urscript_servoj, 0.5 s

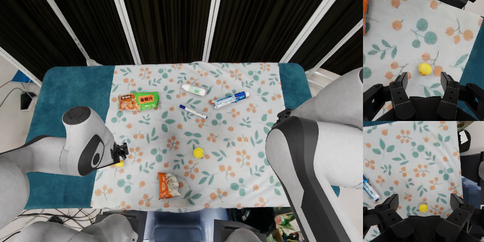R joints -1 -41 0 -152 1 112 46, 332 -256 324, 1 2 -100, -100 5 -1, 85. L joints -12 -17 22 -171 11 144 111, 274 282 96, -16 -3 -99, -40 91 4, 56. Camera 154 2 881, 37 4 -93, 10 -99 0
servoj([-0.0146, -0.7236, -0.0082, -2.6581, 0.0113, 1.9483, 0.8026]) # right
rq_move(0) # right
servoj([-0.2061, -0.3050, 0.3892, -2.9784, 0.1872, 2.5217, 1.9331]) # left
rq_move(88) # left

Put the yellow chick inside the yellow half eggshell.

servoj([-0.2244, -0.2420, 0.4135, -2.9909, 0.1990, 2.5840, 2.0247]) # left
rq_move(87) # left
